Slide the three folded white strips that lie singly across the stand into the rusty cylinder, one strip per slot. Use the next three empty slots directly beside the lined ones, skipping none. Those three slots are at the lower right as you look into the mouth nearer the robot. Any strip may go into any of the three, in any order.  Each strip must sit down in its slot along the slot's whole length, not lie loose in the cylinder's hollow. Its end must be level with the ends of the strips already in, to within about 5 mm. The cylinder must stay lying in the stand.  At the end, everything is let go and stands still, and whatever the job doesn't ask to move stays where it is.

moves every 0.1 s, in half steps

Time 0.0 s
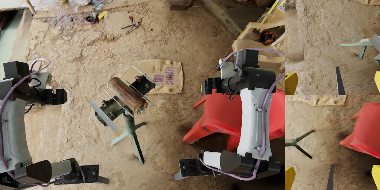C559 R579645342496588547600502503094 L401649332497591542600500507095

R475512493508492503460
R449522485517484506460
R424528478523476509460
R413514482534472513463
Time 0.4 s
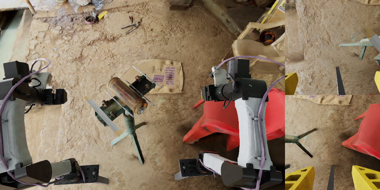C559 R572651338492587549599503512037 L401649332497591542600500507095

R428502494532478514472
R429504500532478516490
R423508500532478516500
R429508500526480515500
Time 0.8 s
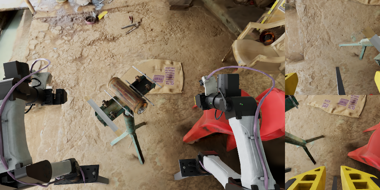C559 R562656335481579558597505525018 L401649332497591542600500507095

R427504496528480516500
R425502498533480518500
R433506495528482516500
R430504493528482516500
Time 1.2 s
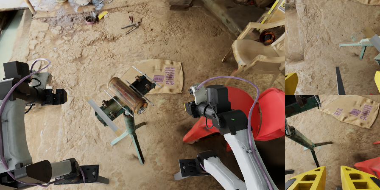C559 R552660332470572562593506537018 L401649332497591542600500507095

R429500500533482518500
R437502499528484514500
R437502499528486516500
R431498499533486518500
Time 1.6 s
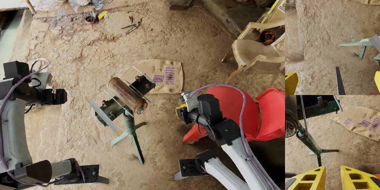C559 R540665329457562565586506551018 L401649332497591542600500507095

R439498498528486516500
R439496498528486516500
R442488504531488518500
R439490500531488518500
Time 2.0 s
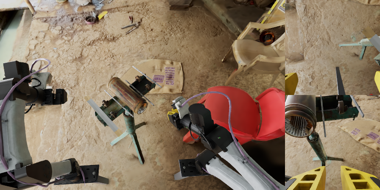C559 R531669327448554566580504560018 L401649332497591542600500507095

R456486502524494515500
R467478507522496515500
R471474508520498515500
R470482504518496514500
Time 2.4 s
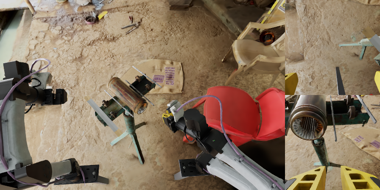C559 R525671325442547567576502565018 L401649332497591542600500507095

R472484500516496512500
R474482502514496512500
R478482503514496512500
R478484503512496513500
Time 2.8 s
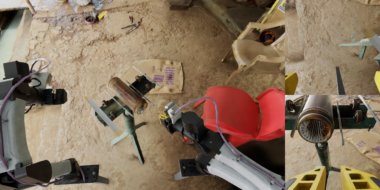C559 R521672325439543567574501568018 L401649332497591542600500507095

R478486501512496511500
R480486499511496509500
R486484500509498507500
R492484503507500507500
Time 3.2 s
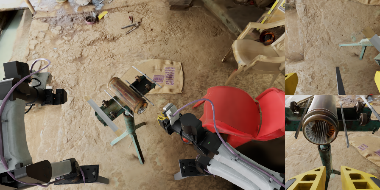C559 R519672324436539566572500569018 L401649332497591542600500507095

R495484505507502505500
R494486503505500505500
R496488503505500505500
R496488503505500505500
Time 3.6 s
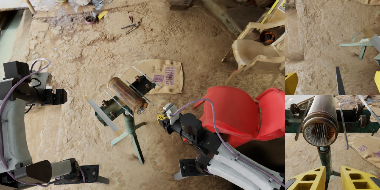C559 R519672324436538567572500569018 L401649332497591542600500507095

R496490501
R498492500
R498494500
hold
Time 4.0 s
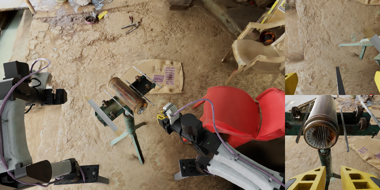C559 R518671325435536567572500569018 L401649332497591542600500507095

hold
hold
hold
R505506524
R510510547
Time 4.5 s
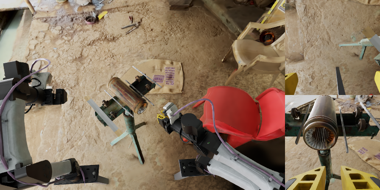C559 R518670325436535568572500569018 L401649332497591542600500507095

R516514571
R513514577502492500500
R502504560504484501500
R496494561509482505500
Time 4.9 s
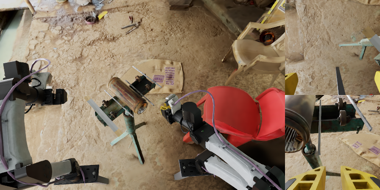C559 R524678339441541569577502564018 L401649332497591542600500507095

R495482565511480507500
R495476567513482506500
R498470575513484508500
R494466574515484508500
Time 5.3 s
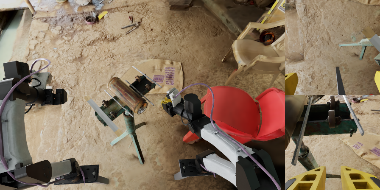C559 R526681350439542567575503566018 L401649332497591542600500507095

R496470573515486506500
R495470549513486504500
R494470541513486504500
R497472537513488504500
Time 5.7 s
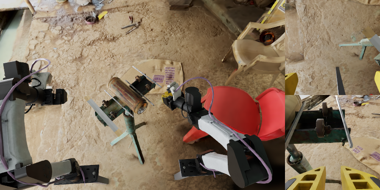C559 R527681357437539567573503568018 L401649332497591542600500507095

R497480541509490505500
R499484536506492503500
R498482531506492503500
R498478527508492503500
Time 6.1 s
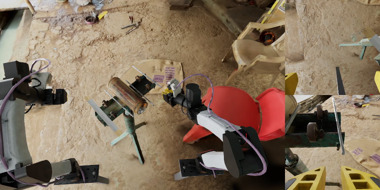C559 R527681362436538566572503569018 L401649332497591542600500507095

R500480526508492501500
R499484524506492501500
R500484526506494501500
R499486520504494501500
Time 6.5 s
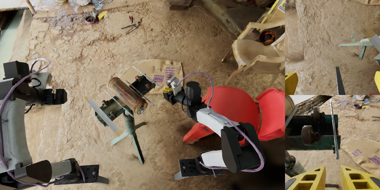C559 R528681365435537566572502569018 L401649332497591542600500507095

R498484514504494501500
R500484512504494501500
R499484510504494501500
R499484510504494501500
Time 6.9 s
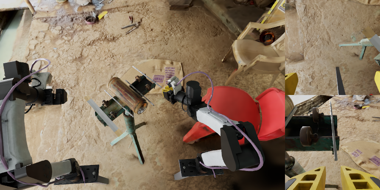C559 R528681366435537566572502570018 L401649332497591542600500507095

R497486508504494501500
R497488506
R498496502
hold
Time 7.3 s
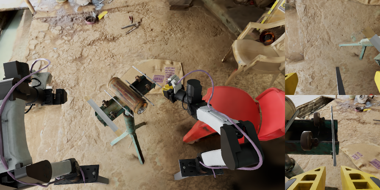C559 R528679367433535565570501571018 L401649332497591542600500507095

hold
hold
hold
R486510518
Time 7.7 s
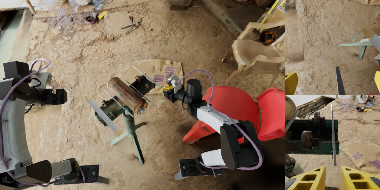C559 R528679367433535565570501572018 L401649332497591542600500507095

R474516532500498500500
R474516532
R471510526
R473502522
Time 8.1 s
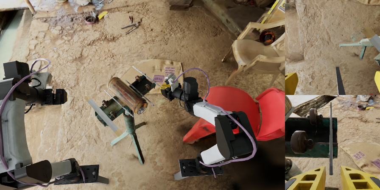C559 R524683372432536563568502573018 L401649332497591542600500507095

R473502524
R479504521
R482504519
R484502516
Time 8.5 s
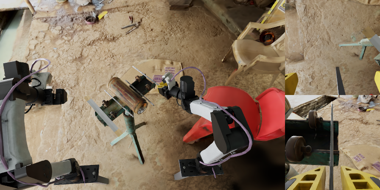C559 R521684375431536563568501574018 L401649332497591542600500507095

R484502516
R484504514
R484506514
R487504512
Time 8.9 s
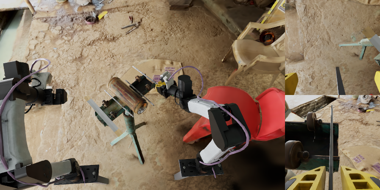C559 R519684377431535563568500574018 L401649332497591542600500507095

R491502507
R495500505
R494500503498504502482
R494500503498502502482
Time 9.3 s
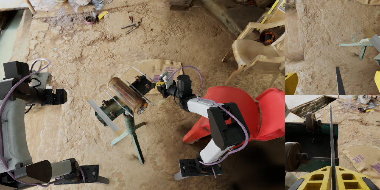C559 R519684377431535563568500573004 L401649332497591542600500507095

R496502503498502502495
R496502501
hold
hold
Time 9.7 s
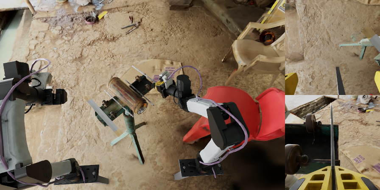C559 R518684378431535564568501573003 L401649332497591542600500507095

hold
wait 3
R508476487
R517448474
R520420441
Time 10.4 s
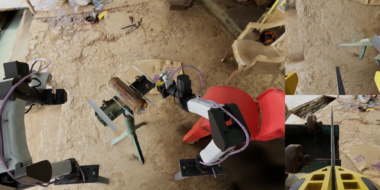C559 R519682376432535564569501573003 L401649332497591542600500507095

R520398412
R516420397499500494497
R516466393492502489497
R512506395486502484497
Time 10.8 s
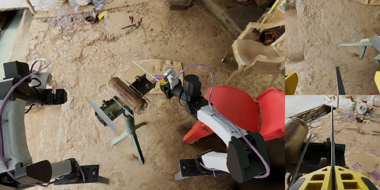C559 R520662365431528567568496573003 L401649332497591542600500507095

R512532428482504484497
R515528429487504482497
R514524423491504481497
R515516405495504478497
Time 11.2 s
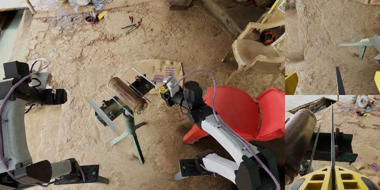C559 R520662352433535566569495572003 L401649332497591542600500507095

R514510427498504482497
R517514431497506480497
R518524427495506476497
R518522411494506475497
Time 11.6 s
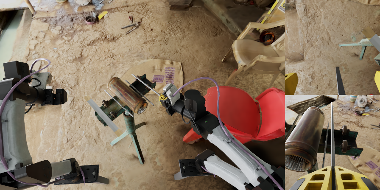C559 R520659342435536567568490572003 L401649332497591542600500507095

R521518433495506480497
R524522436495508478497
R525524434495510476497
R520518425495510476497
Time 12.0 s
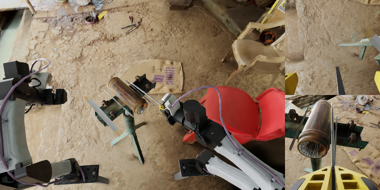C559 R519659328437541566565483574003 L401649332497591542600500507095

R528498422499512476497
R539488428498518474497
R542488452499518478497
R553488456498522474497
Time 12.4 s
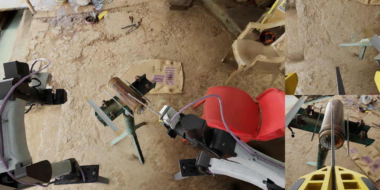C559 R518655314439545565563478575003 L401649332497591542600500507095

R561490457497526466497
R555482444497522464497
R560480451497524464497
R568492464499528464497
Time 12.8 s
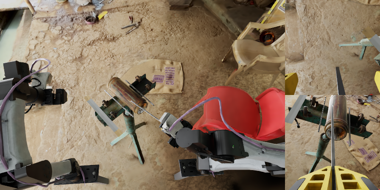C559 R519649303446554564561472575003 L401649332497591542600500507095

R570496468501528464497
R567522473511526462497
R564546479519522461497
R562572498526518466497
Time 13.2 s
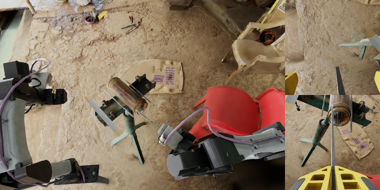C559 R522653294458562567558461572003 L401649332497591542600500507095

R556578514529516474497
R547568522528512482497
R536546527527506494497
R528532530525500503497
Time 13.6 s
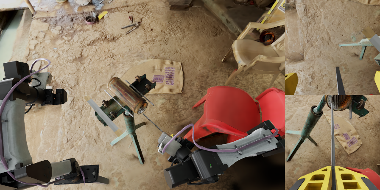C559 R526666295467559573556450566003 L401649332497591542600500507095

R527524533523498507497
R520512528521496505497
R514508526520496501497
R512508527518496500497
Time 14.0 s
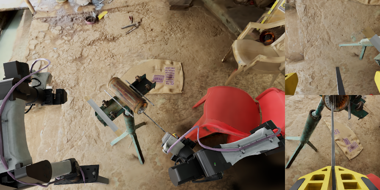C559 R528669296461554575558451565003 L401649332497591542600500507095

R514510526518496498497
R516510526518496498497
R515508524518496498497
R515510524518496498497
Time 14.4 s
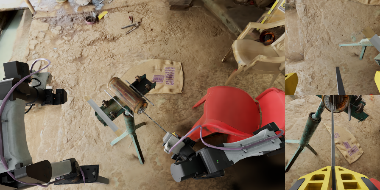C559 R528672299457550575558451565003 L401649332497591542600500507095

R515508522518498496497
R513504518515500494497
R512500514513500492497
R514498514511502492497
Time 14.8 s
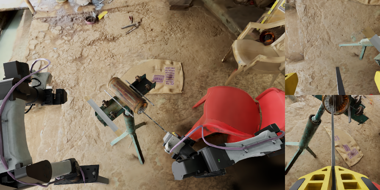C559 R528672299455548576557450565003 L401649332497591542600500507095

R516500514511502492497
R518502514511504492497
R516502512509504493497
R513502508507502493497
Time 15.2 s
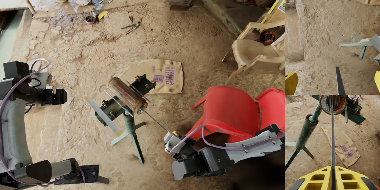C559 R529672300456546577557448563003 L401649332497591542600500507095

R509502505503502495497
R506502503
R504502501
hold
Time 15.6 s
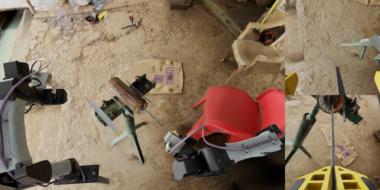C559 R530672301458545579556445562003 L401649332497591542600500507095

hold
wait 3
R500502498
R500506498
R500508500
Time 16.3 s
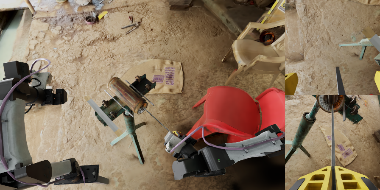C559 R530673301458546579556445562003 L401649332497591542600500507095

R500508500
R498506498
R496504499
R494502499
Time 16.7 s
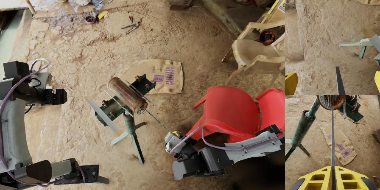C559 R531674301459546579555444562003 L401649332497591542600500507095

R492500501
R492498501
R492498499
R492498497
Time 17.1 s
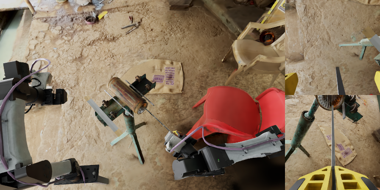C559 R531674302459545579557444561003 L401649332497591542600500507095

R492500497
R494500497
R495500497
hold
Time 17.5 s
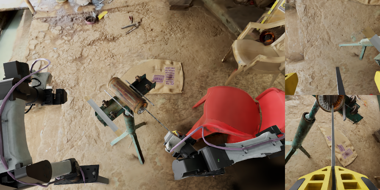C559 R530674302458545579557445561003 L401649332497591542600500507095

hold
hold
R500506498
R500510500
R500512502
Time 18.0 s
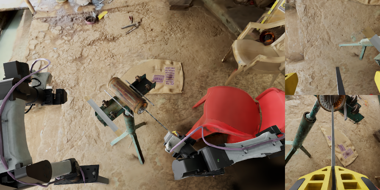C559 R530674302458545579556445562003 L401649332497591542600500507095

R503514504
R503512504
R503512504
R501508504
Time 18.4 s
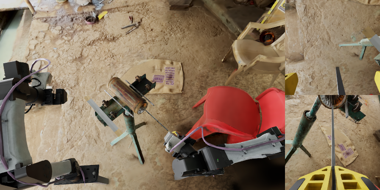C559 R530676302458546579556445562003 L401649332497591542600500507095

R499504504
hold
hold
R498502502
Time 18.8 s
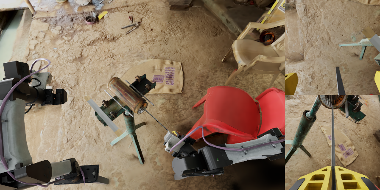C559 R530677303458546578556445562003 L401649332497591542600500507095

R498502502
R499502504
R496500503
hold
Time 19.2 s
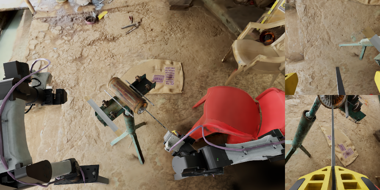C559 R530677303458546579556445562003 L401649332497591542600500507095

hold
hold
hold
hold
